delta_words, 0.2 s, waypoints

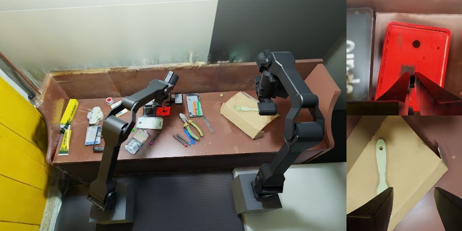R 365 696 475, 17 98 -5, -13 -2 -99, 41. L -63 831 583, -4 92 38, 100 1 7, 4. Camera 854, -2 85 52, 100 2 0

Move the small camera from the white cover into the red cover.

R right 0 close 1 L down 3 away 1 tipaway 0 close 4
